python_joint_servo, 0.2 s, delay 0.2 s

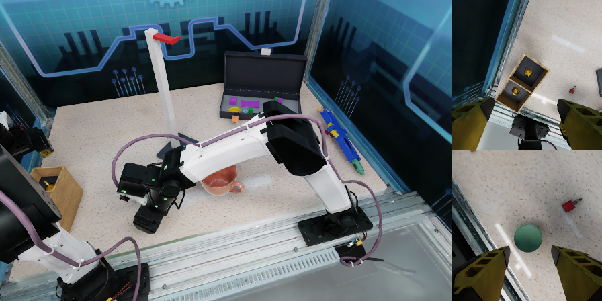R joints 76 124 94 -36 8 16, 153 180 54, 23 36 -90, 85 -53 1, 66. L joints 28 83 86 -78 2 5, 261 435 228, 23 10 -97, 37 -93 0, 93. Camera -225 73 694, 64 -17 -75, -26 -96 0
right.servo_j([1.318, 2.166, 1.638, -0.621, 0.141, 0.275])
right.gripper.move(0.066)
left.servo_j([0.484, 1.454, 1.499, -1.364, 0.032, 0.088])
left.gripper.move(0.093)

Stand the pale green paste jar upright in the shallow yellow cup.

right.servo_j([1.312, 2.216, 1.676, -0.580, 0.139, 0.269])
